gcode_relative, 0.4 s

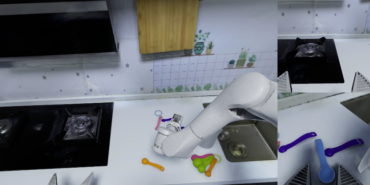R 602 -176 28, 62 -34 -71, -49 -87 -1, 49. L 334 260 168, 92 -1 -39, -2 -100 -1, 119. Camera 10 26 807, 76 -1 -64, -5 -100 -3

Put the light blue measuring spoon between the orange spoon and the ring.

T1 G91 G1 X-1.8 Y-1.1 Z-5.3 A0.0 B0.0 C0.0 S49.4
